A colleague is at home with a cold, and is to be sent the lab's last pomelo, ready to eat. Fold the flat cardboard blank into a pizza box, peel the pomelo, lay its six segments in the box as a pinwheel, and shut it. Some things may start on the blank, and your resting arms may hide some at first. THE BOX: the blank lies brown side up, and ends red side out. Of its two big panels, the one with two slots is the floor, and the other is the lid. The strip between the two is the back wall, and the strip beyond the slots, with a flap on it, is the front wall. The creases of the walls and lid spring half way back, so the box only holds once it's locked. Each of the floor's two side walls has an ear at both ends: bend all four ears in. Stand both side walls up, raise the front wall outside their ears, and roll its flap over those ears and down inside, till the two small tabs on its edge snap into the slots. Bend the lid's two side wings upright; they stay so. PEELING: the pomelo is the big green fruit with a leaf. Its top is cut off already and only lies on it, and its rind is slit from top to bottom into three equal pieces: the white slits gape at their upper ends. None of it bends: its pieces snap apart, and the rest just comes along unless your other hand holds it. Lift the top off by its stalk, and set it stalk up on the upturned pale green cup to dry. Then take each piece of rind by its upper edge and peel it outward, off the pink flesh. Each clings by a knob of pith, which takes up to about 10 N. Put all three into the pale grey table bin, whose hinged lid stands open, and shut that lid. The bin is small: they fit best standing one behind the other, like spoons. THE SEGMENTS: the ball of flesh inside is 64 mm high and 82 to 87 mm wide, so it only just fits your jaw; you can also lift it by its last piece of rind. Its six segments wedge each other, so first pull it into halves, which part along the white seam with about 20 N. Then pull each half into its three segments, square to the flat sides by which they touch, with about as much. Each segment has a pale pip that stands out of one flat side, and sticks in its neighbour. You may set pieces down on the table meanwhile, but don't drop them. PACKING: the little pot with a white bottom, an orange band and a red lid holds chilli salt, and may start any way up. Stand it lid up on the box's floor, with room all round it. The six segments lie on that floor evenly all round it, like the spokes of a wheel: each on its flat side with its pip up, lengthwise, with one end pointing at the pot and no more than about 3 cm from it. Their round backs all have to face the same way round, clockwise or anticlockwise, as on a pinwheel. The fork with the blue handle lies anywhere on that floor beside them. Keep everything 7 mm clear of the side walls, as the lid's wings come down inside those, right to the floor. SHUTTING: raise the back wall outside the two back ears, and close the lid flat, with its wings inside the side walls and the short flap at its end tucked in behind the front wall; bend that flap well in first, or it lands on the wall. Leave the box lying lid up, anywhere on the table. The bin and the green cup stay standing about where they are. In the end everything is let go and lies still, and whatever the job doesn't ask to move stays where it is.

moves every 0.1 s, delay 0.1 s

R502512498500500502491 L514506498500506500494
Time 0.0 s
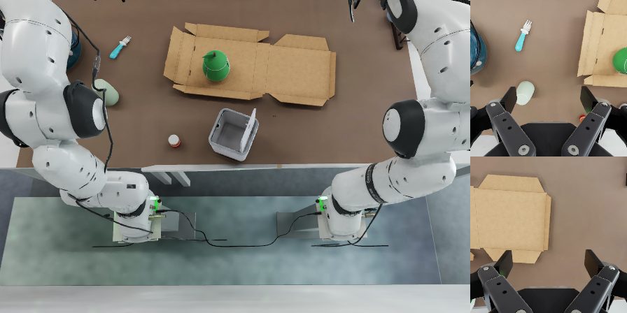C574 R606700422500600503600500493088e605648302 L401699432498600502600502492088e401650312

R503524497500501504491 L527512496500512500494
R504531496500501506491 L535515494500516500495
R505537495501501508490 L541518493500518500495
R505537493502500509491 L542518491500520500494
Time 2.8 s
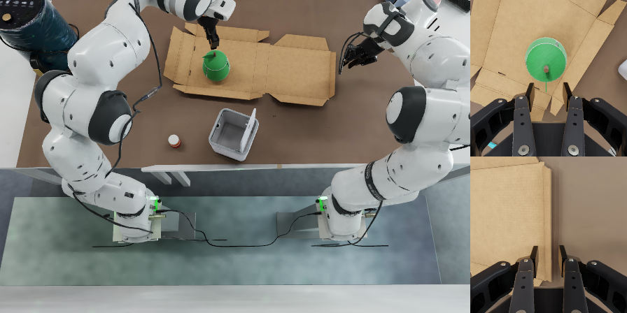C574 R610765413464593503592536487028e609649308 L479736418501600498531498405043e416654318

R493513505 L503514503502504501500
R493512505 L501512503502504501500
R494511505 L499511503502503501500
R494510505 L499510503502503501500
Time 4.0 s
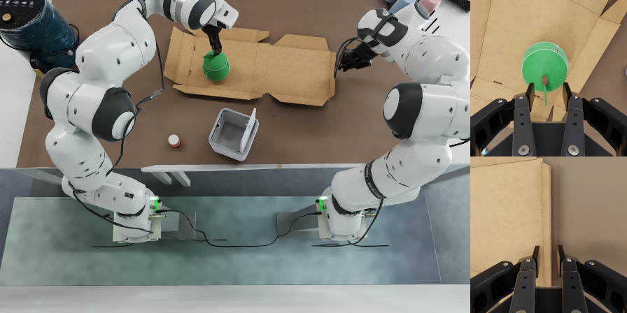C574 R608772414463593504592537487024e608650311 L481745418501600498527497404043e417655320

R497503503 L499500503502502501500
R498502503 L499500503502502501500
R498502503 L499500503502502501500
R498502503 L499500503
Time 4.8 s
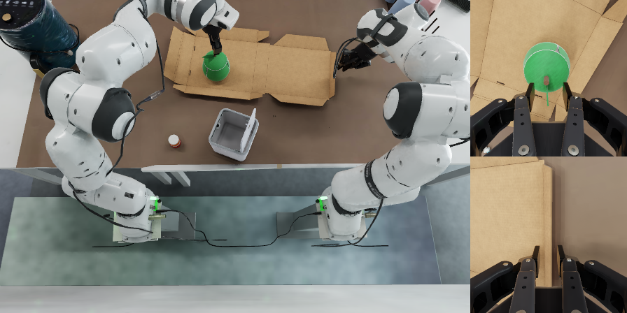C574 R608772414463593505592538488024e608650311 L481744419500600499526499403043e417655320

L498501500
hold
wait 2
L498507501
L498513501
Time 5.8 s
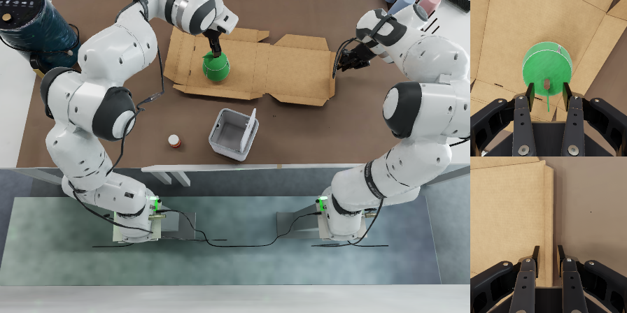C574 R607773415463593505592538488024e608650312 L481751419500600499525499403043e417656321

R498506500 L500515501
R495513500 L499508501
R493519500 L499502501
R491524500
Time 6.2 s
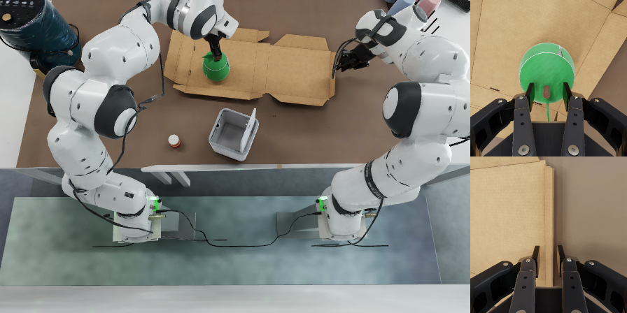C574 R607774415462592505592538488024e608651312 L481755419500600499525499403043e418657322

R490526501 L499498500501500500460
R490526502 L500499500500500500460
R492518502 L499499500500500500460
R495511502 L499499499500500500477
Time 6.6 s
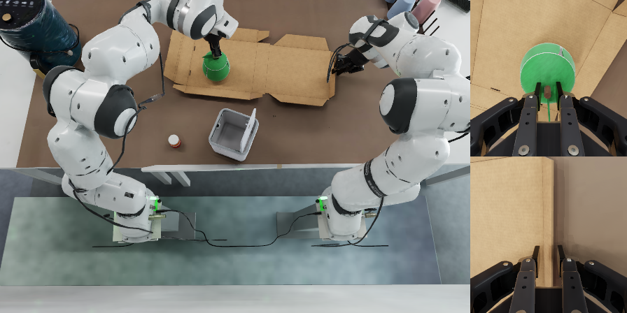C574 R604781415462592505592538488024e607652315 L481755420500600500525499403016e418657322

R498504501 L499499499500500500491
L499499499500500500491
R497499502500500502476 L499484499500500500491
R494498502500500504476 L499470499
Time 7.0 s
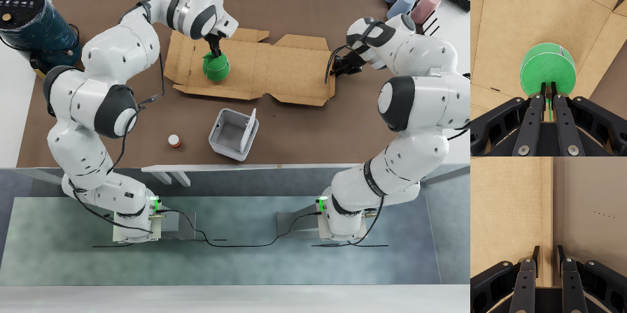C574 R603783415462592505592538488024e607653317 L481755420500600500525500403010e418656322

R495499502500499503476 L498455499
R496499501500499502492 L495445497
R498500500499499502494 L496455496
R497500500498500496494 L483467492
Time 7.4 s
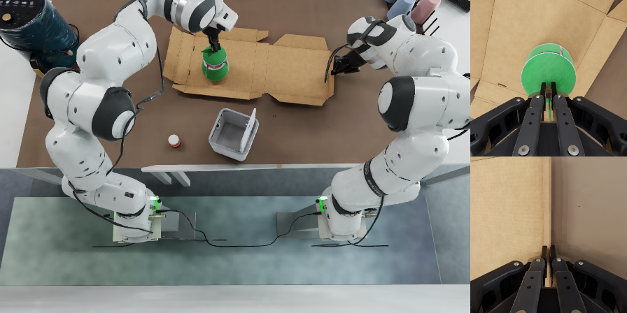C574 R603782415461592506591540488006e607653317 L480743420500600501525501403010e417655319

R497500500497500490494 L471478488
R497500500497500485494 L462484485
R496500500496500482494 L456489481
R496500499497500481494 L453491476497499499491
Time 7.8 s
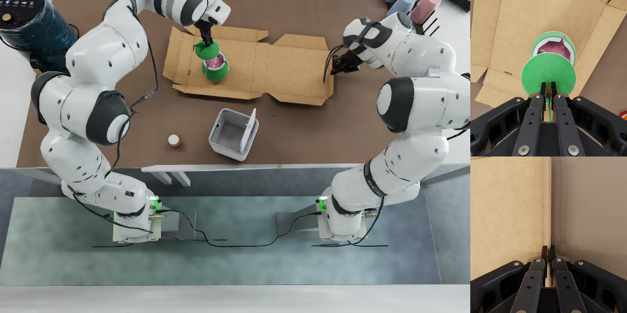C574 R602782416469595504594531489006e606652316 L471738420498600502524502403010e414653315

R497501498497501481495 L453492474498498498491
R498502497497501485495 L465493476498498497491
R498502496497501485495 L466494477498499497491
R499502495497501484495 L465494479499499496491
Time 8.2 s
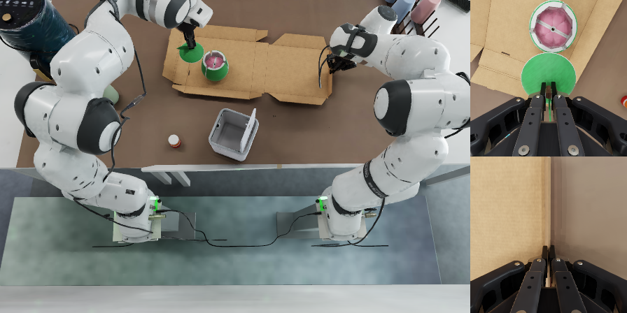C574 R601782416484599502598516489005e604652316 L457737416497600500525501403010e410650308

R499503495497501482495 L460495480499499496491
R500503495497501486495 L468495483500499496491
R500503495497501486495 L467495482500499496491
R501503495497501484496 L466494481500499496491
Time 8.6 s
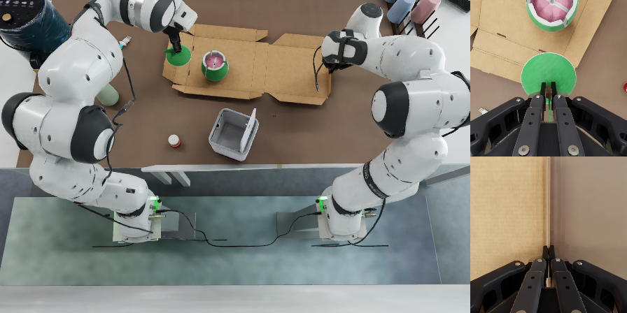C574 R600781417497600501599503489003e602652315 L445737413496600500524501403010e408648302

R502503495496501481497 L462494480500499496491
R502504495496502485497 L470494483500498495491
R503504496496502489497 L469494483500498495491
R506504498497502493497 L468494482500499495491
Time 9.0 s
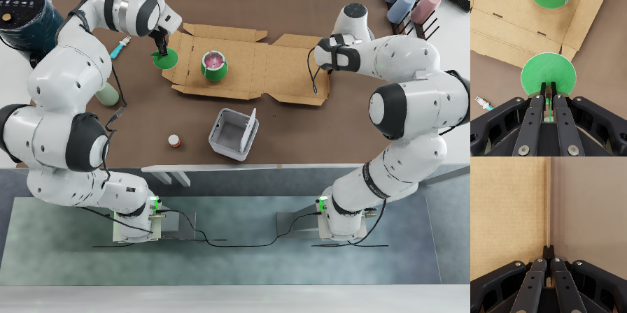C574 R599781416509600500599491489003e601652315 L433737410496600500525501403010e406646296

R507504499497502494497 L463494482500499495491
R508504499497502495497 L471494484500499495491
R508504499497502495497 L470493484501499495491
R508504499497502495497 L469493484501499495491
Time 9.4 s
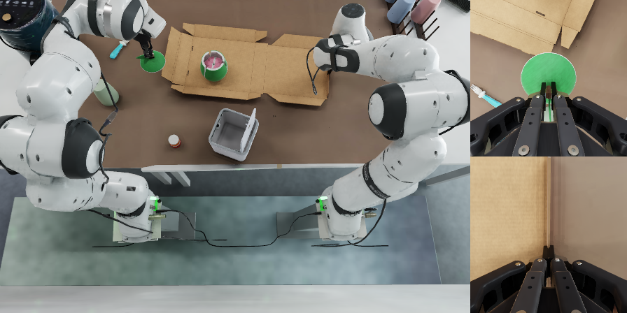C574 R599781416509600500599491489003e601652315 L423737407496600499525500403010e404646291

R508504499497502495497 L464494483501499495491
R508504499497502495497 L471494485501499495491
R508504499498501495527 L469494485501499495491
R508504499498501496527 L468494485501499496491
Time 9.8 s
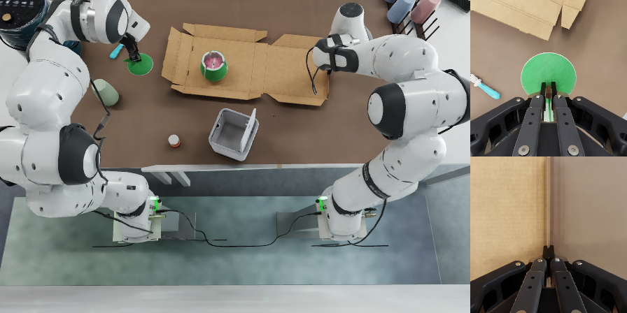C574 R599781416511599499599489488003e601652316 L411737404496600499525500403010e403646287

R507504499499501497527 L463494484501499496491
R505501502500501499514 L470494486501499496491
R501496505 L468494485501499497491
R500494505 L466494485501499497491
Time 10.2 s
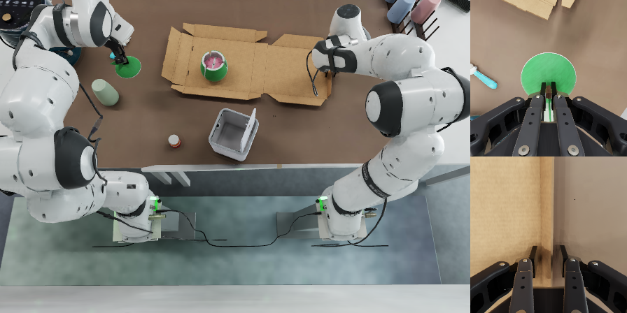C574 R601784414514599496598486488030e600653317 L401736401498600499525499403010e401645284

R500494505 L460494483
R499494505 L467494486
R497480505 L465494485
R495466506 L463493484
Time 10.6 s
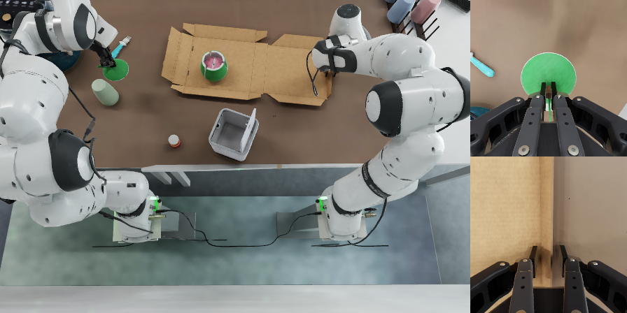C574 R601784414514599496598486488030e600653317 L388736397499600499526499403010e400646281

R493453506 L458493483
R493455504503500500500 L467494485
R486452498503495502500 L469500485
R479452492503490502500 L470506485
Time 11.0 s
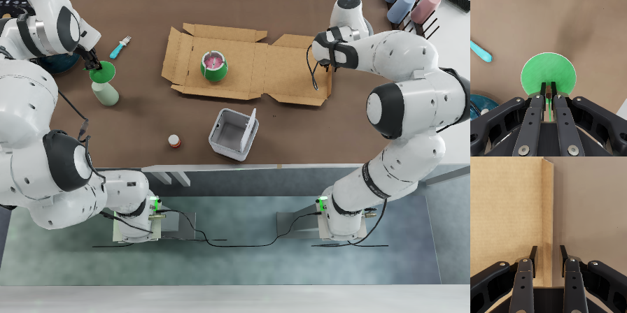C574 R600776416515599495598485488030e600652315 L378736395499600499526499403010e399646279

R478456490502488503500 L473508486
R471457487502483504500 L480515490
R467459485502479505500 L488521493
R474467487502482504500 L495517496
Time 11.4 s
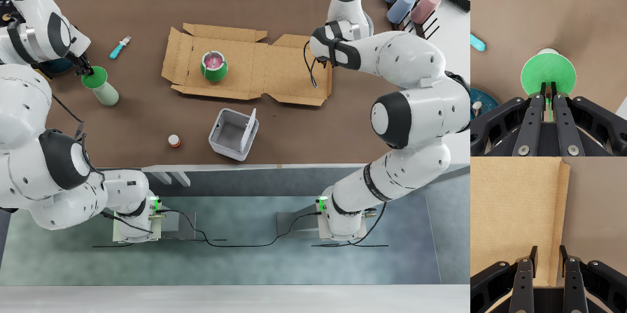C574 R593767414514599497599486499030e601650310 L370740392499600499526499403010e398646279

R470468485501481505500 L498510497
R467468482500479506500 L498503499
R473473484501483506500 L497499500
R469469483501481507500 L497498500
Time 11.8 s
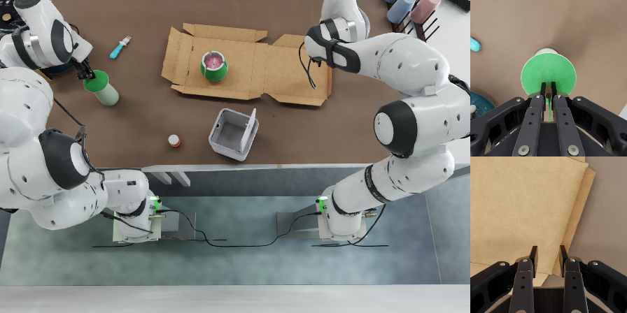C574 R586760412513599498598487517030e601648305 L370744391499600499526499403010e398646279

R465467481500479508500 L497498500
R471472482500483507500 L497498500
R467469482500482507500 L498498500
R464466481500479508500 L499498500
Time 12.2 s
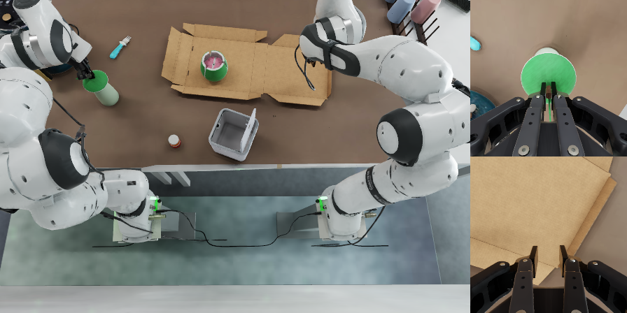C574 R578755409511599499594490533030e601647301 L369744391500600499526499403010e398646279

R470471484501483507500 L501498501
R470469485501483507500 L502498501
R471470485501483507500 L503498501
R471471485500483507500 L503498501
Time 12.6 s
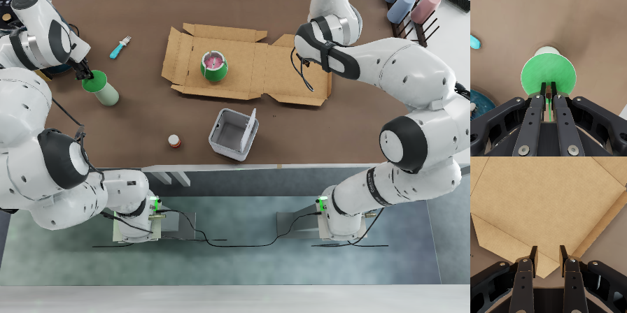C574 R570749406508600500587493548030e601647298 L369744391500600499526499403010e398646279

R477475487500487507500 L503498501
R480477488500488506500 L502498501
R482478489500489506500 L502498501
R482479489501490506500 L501498500
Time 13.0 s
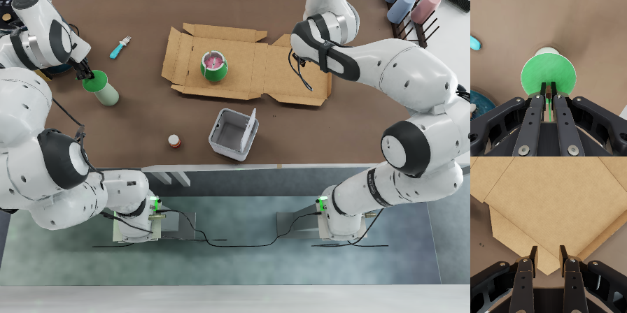C574 R565745404506600499581495558030e602647296 L369744391500600499525499403010e398646279

R482479489501491506500 L501498500
R484480489501491506500
R485481489501492506500 L500498500
R485481490501492506500 L500498500
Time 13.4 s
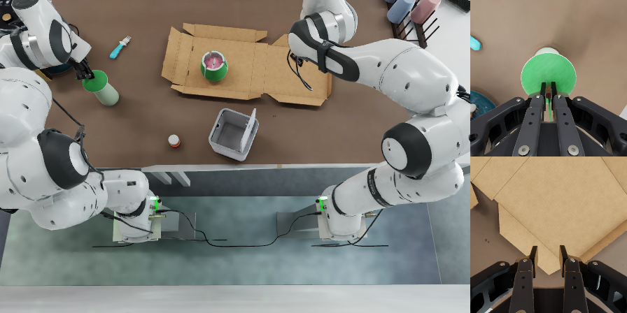C574 R562743403505600499577496564030e602646295 L369743391500600499525499403010e398646279

R485481490500492506500
R487482490500493506500
R490484491501495505500
R492485492501496505500
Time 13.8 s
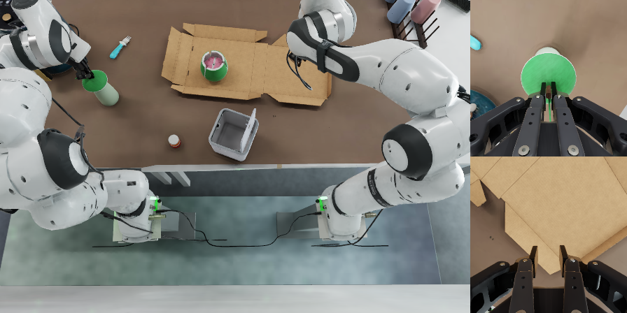C574 R560742402504600499574498567030e602646295 L369743391500600499526499403010e398646279

R493486492501497505500
R493487492501497505500
R493487493501497505500
R493487493501497505500
R493487493501497505500
R493486493501497505500
R493487493501497505500
R495488493501498504500
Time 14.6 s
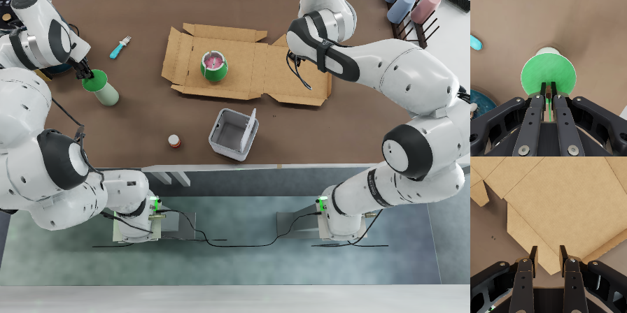C574 R559741402503600499573499568030e602646295 L369743391500600500526500403010e398646278

R496490494501498503500
R496492494501498503500
R497492494501498503500
R497493494501498503500
R497493494501499503500
R497493494501499503500
R497493494501499503500
R497493494501499503500
R497493494501499503500
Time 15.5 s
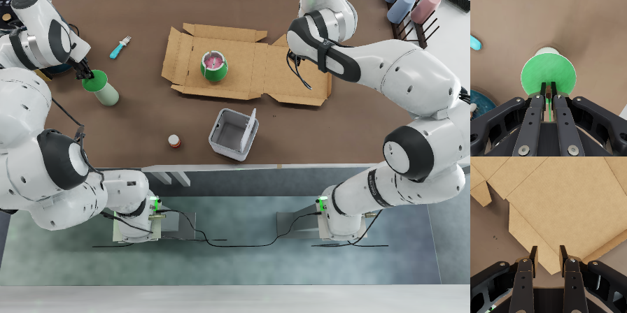C574 R558740401502600499573499568030e602646294 L369743391500600499526499403010e398646278

R498493495501499503500
R501496496
R503499497
R503502498
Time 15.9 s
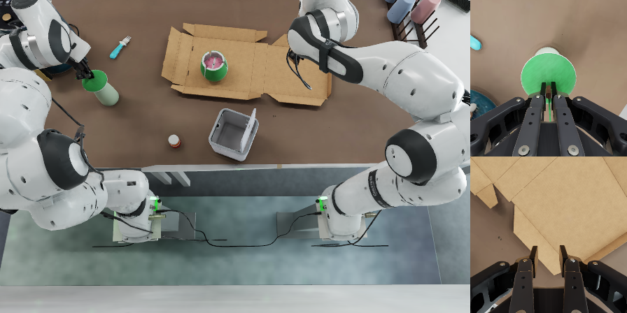C574 R557737400500600500572500569030e603646292 L369743391500600499526499403010e398646278

R503503499
R503503499
R502502500
hold
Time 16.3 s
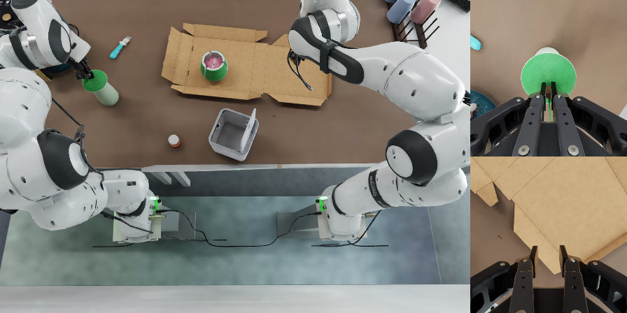C574 R558738400500600499572500569030e603646292 L369743391500600499526499403010e398646278

hold
hold
R491500504 L501504500
R483500507 L501509501
R475500511500499500500 L501513501
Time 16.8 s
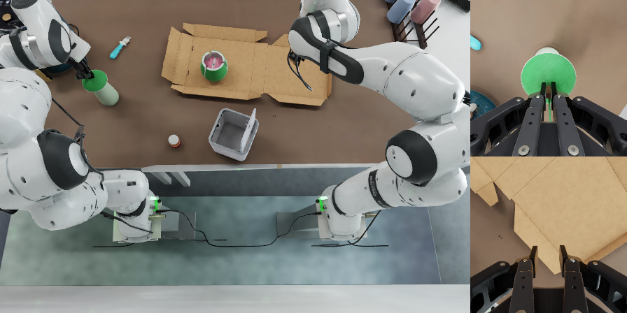C574 R556738399500600499572501570030e603646292 L369743391500600499526499403010e398646278

R470501516 L500517501
R466502520 L500520502
R464504523 L499522503
R463506524 L499519504
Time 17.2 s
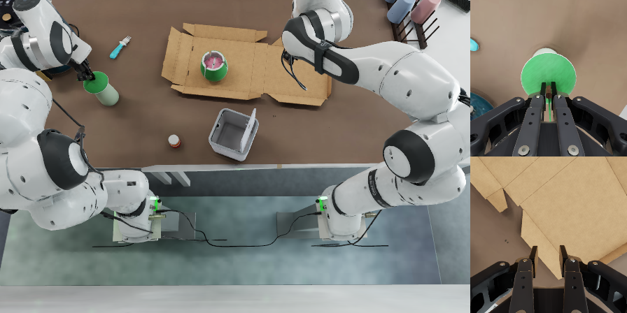C574 R550737400499600500570501572030e601646293 L369745390500600499526499403010e398646279

R462506524499502499500 L499515505
R462506523 L499512505
R461505522499503498500 L499509505
R461505522499503498500 L499509505502500501526
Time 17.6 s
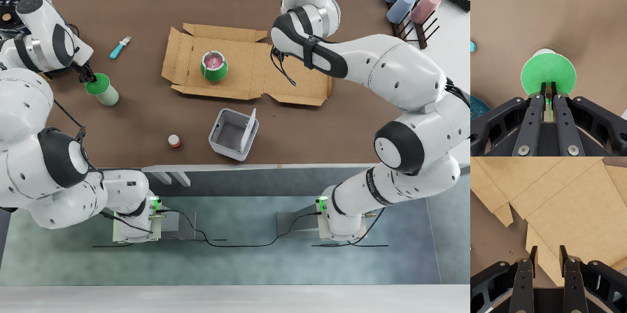C574 R541737405498600501569501573030e597648300 L370747390500600498526498403010e398646279

R462505521499503498500 L499509505502500501526
R463505520499503498500 L499509504501500500525
R463505520499503498500 L499509503501500500513
R467505519499503498500 L498494503
